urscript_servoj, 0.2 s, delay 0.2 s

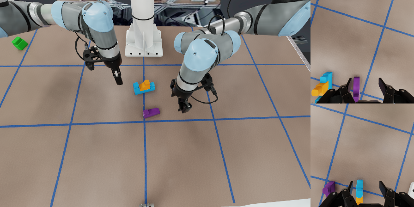R joints 33 -53 107 -105 112 140, 410 -130 153, -1 -1 -100, -97 -26 1, 76. L joints -45 -136 -87 -84 -120 -164, 558 148 152, 0 -1 -100, 96 28 0, 76. Camera 805 4 703, -41 7 -91, 6 100 5
servoj([0.5739, -0.9260, 1.8724, -1.8298, 1.9513, 2.4466]) # right
rq_move(34) # right
servoj([-0.7787, -2.3657, -1.5251, -1.4719, -2.0939, -2.8644]) # left
rq_move(33) # left

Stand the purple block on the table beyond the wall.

halt
